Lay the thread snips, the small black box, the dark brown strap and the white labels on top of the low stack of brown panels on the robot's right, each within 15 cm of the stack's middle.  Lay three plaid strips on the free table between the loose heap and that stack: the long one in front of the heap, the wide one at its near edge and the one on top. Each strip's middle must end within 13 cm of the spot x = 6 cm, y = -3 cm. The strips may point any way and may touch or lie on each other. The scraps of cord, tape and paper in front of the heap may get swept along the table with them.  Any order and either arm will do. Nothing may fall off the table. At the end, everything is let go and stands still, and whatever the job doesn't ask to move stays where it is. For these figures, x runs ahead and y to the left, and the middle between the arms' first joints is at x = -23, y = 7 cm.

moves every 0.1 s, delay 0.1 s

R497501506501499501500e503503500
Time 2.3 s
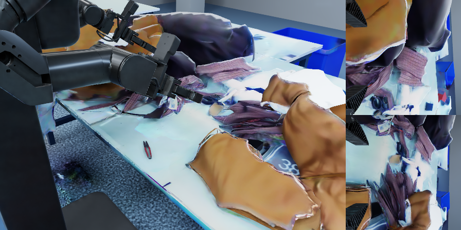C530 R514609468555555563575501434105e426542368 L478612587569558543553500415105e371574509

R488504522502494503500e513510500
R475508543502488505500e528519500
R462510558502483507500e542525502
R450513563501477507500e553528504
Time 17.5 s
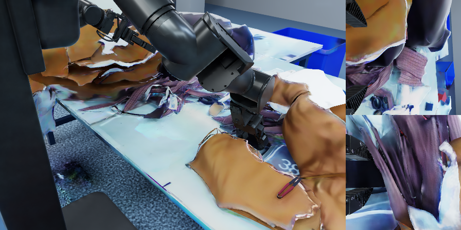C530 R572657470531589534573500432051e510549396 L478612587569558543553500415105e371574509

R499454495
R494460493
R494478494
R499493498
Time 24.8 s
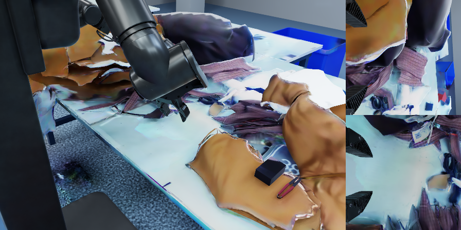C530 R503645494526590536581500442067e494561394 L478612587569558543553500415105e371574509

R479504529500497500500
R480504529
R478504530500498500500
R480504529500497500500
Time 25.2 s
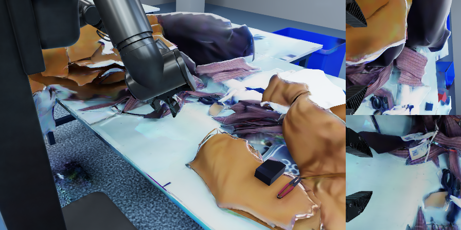C530 R493647507524590536583500445067e489567405 L478612587569558543553500415105e371574509

R489502518
R490502515
R489502517500499500500
R486501519
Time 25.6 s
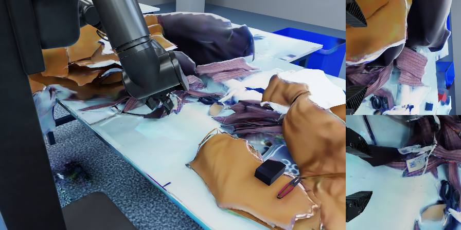C530 R489649513524590537584500446067e487569411 L478612587569558543553500415105e371574509

R494501512500499499500
R494501509
R495500509500499499500
R494500509
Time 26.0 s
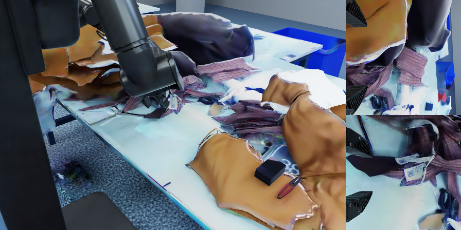C530 R485649518523590537585500447067e484571416 L478612587569558543553500415105e371574509

R496500508
R496500508500499500500
R497499508
R496499508
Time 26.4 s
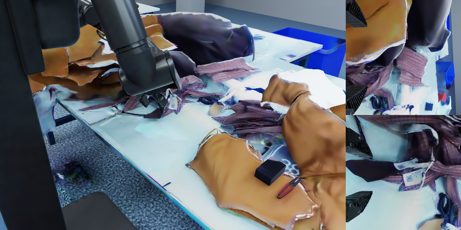C530 R484650521523590537585500448067e484571419 L478612587569558543553500415105e371574509

R497500506
R499499504e505498503
R500499502e506498501
R502499501
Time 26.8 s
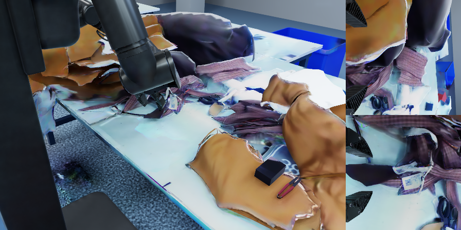C530 R482650522522590537586500448067e484571420 L478612587569558543553500415105e371574509

hold
R502499501
R502499501
hold
hold
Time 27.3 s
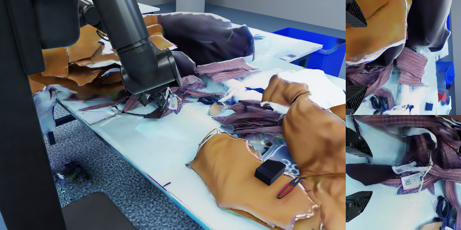C530 R482650522523590537586500448067e485571421 L478612587569558543553500415105e371574509

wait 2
R502506502495499503500
R503512504490498506500
R508511510490499506500
R508512510490500506500
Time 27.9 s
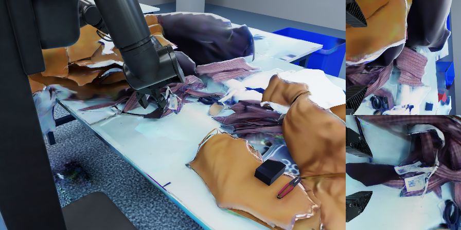C530 R483653523517594529587500450067e486570427 L478612587569558543553500415105e371574509

R507515508495500503500
R506516509e508494515
R502519505e507495512
R504518505
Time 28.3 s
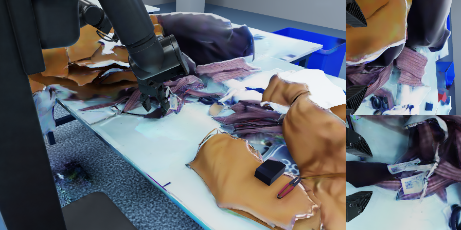C530 R485660526513596523587501450067e488568437 L478612587569558543553500415105e371574509

R501510503499500500460
R499502501500500500460
R499500501500499500460
R500501500500500500460
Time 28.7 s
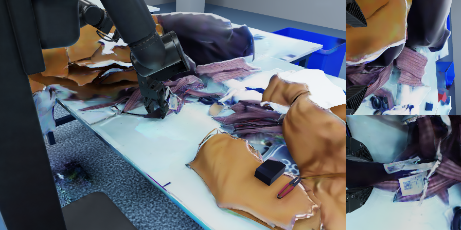C530 R486663527513597523587500450046e488567440 L478612587569558543553500415105e371574509

R499500500500500500460
R499500500500500500460
R493498490
R487495481
